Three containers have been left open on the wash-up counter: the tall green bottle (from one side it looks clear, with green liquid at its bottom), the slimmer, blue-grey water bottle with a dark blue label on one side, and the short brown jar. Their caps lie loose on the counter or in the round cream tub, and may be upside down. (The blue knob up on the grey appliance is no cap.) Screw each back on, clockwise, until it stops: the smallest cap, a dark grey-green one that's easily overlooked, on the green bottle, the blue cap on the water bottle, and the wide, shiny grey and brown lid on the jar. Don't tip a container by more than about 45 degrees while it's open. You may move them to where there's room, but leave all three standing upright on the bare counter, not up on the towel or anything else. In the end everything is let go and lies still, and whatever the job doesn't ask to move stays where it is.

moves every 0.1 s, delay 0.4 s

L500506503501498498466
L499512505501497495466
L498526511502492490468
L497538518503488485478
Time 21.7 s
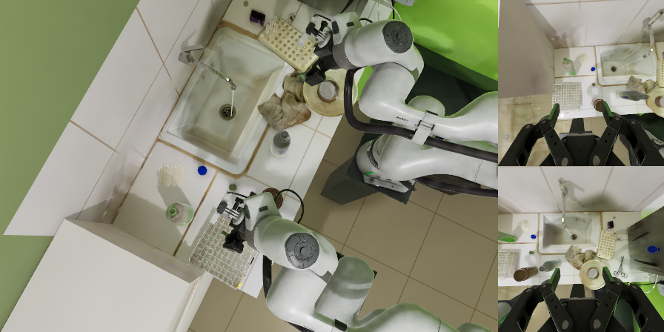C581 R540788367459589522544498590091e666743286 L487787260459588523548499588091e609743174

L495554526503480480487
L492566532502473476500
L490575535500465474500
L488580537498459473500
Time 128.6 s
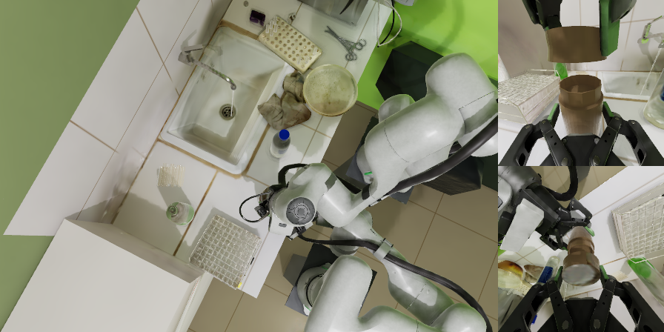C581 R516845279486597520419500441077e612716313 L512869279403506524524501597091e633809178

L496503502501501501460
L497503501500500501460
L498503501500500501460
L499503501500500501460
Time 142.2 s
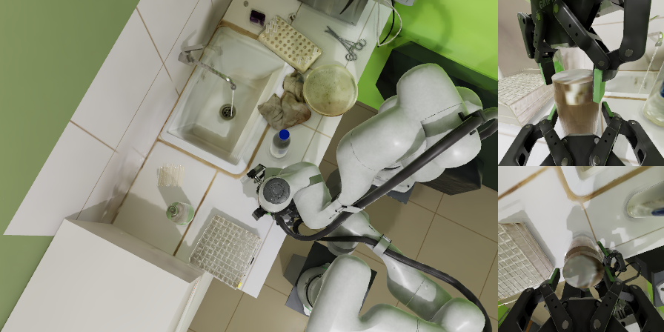C581 R517862275501600499575500566091e596718308 L512871280404506526526501597091e634811180

L500496498
L501498499
L502499500
R501499500 L503499500
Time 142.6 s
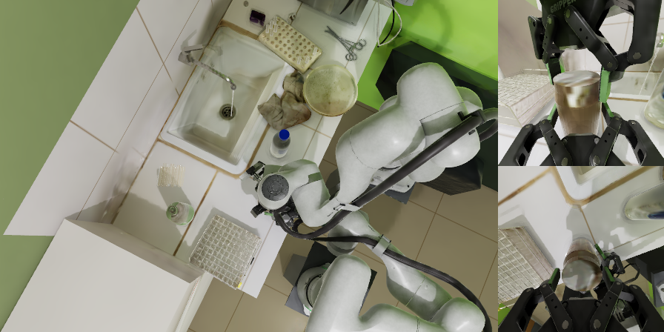C581 R516862277501600499576500565091e596718308 L510870280403505525525500597091e634811180

R501498500 L504499499
R501495500 L507499499
R501492500 L509499498
R500485500 L512498498
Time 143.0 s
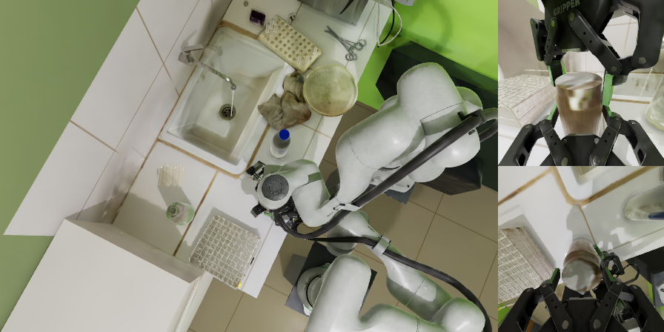C581 R516862277501600499576500565091e596718309 L510870279403505525525500597091e634811180

R500480500 L514498497e500485493
R499472500 L517497496e499483491
R499466500 L520497496
R500457500 L526496494
R500451501 L531496493
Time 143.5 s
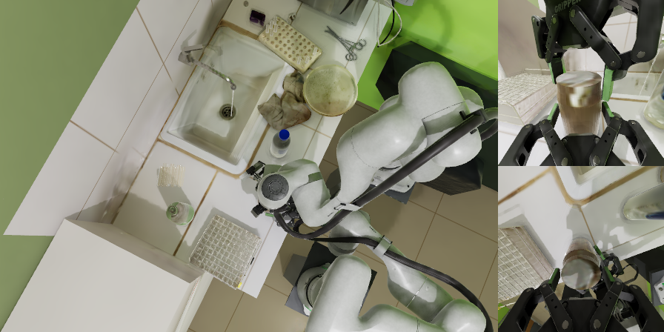C581 R517860277502600499576499565091e598718309 L512870279403506525525500597091e634809179

R500444501 L537491492
R500439502 L541487492
R500441502 L541478492
R500446503 L539471492
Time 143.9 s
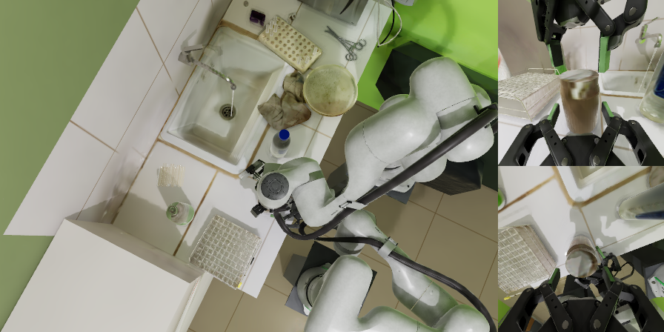C581 R516850276502600499576499565091e605717312 L518870277403507524524501597091e633804175

R500458503 L532466493
R499469503 L525463494
R499482503 L516467495
R498491503 L511472496
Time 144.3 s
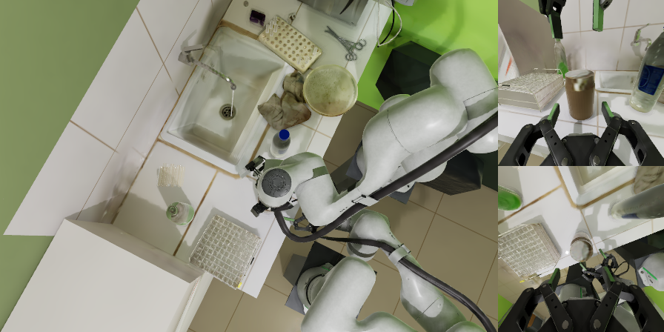C581 R517833276502600498576500566091e615716316 L529865275403506524524500597091e629796166

R498497503 L506482497
R497499503 L504489499
R497499503 L503493501
R497499503 L502494502499501503500
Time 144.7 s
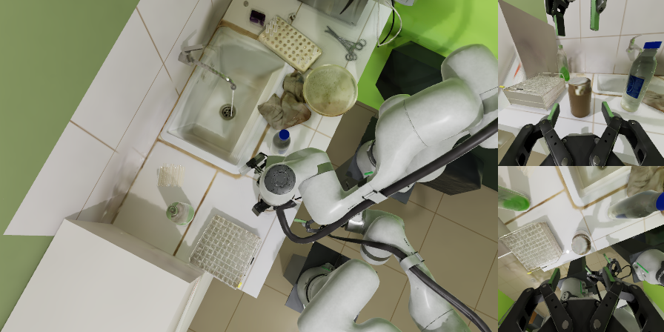C581 R517826276501600497575501566091e620717318 L535856273403507524524499597091e625789160

R497499503 L502494503499501503500
R497499503 L503494503499501503500
R498500502 L503495503
L503497502
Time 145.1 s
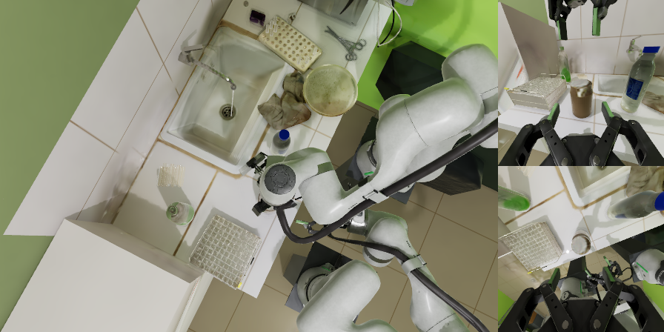C581 R517826276502600498575500566091e620717318 L536855272403507524524499597091e623786158

L503499501
L502501500
L502501500
hold
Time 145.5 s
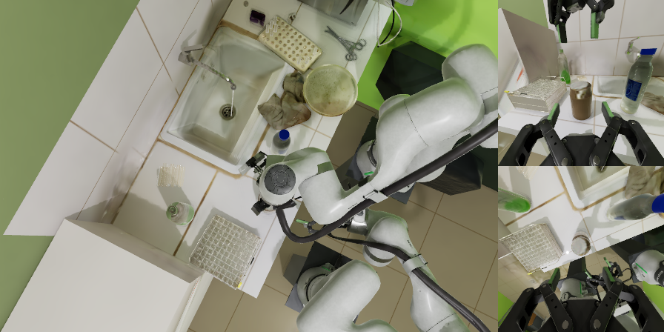C581 R517825277501600499576500566091e620717318 L536853273403505524524501597091e623786158

hold
hold
hold
hold
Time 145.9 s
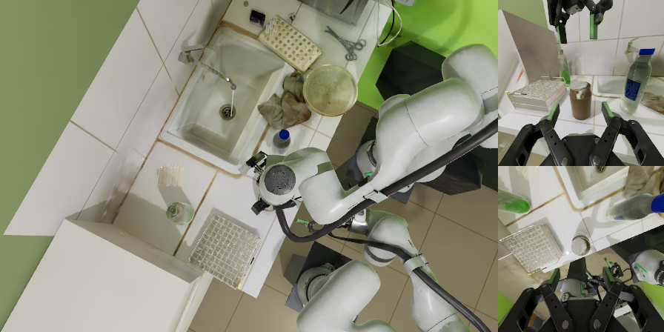C581 R517825277501600499576500565091e620717318 L536853273403505524524501597091e623786158

hold
hold
hold
hold
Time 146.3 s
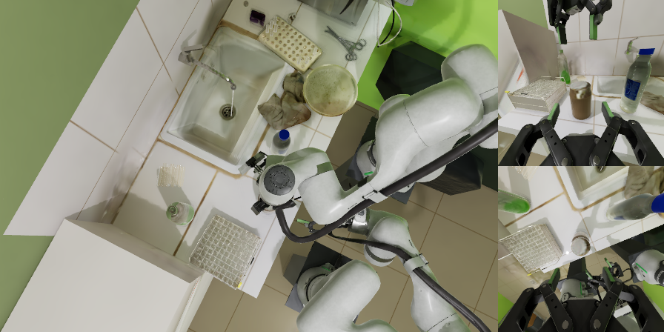C581 R516825277501600499576500565091e620717318 L536853273403505524524501597091e623786158

hold
hold
hold
hold
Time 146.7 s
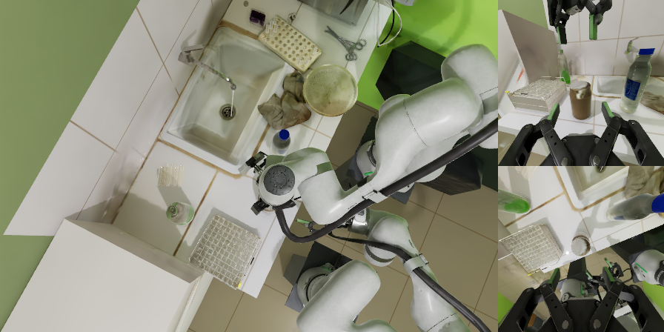C581 R516825277501600499576500565091e620717318 L536853273403505524524501597091e623786158

hold
hold
hold
hold
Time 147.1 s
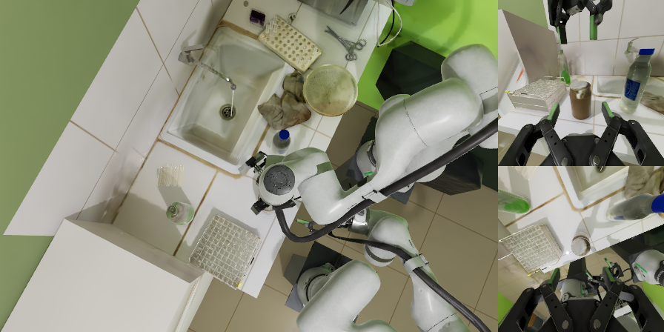C581 R516825277501600499576500565091e620717318 L536853273403505524524501597091e623786158

done
